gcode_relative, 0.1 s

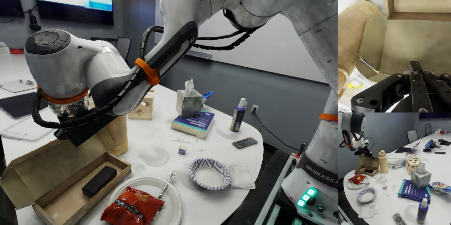R 584 438 155, 44 -17 -88, -17 95 -27, 0. Camera 71 564 489, 62 -65 -45, -70 -72 7

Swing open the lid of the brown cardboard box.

G91 G1 X-0.1 Y-0.4 Z0.0 A0.0 B0.0 C0.2 S0.0
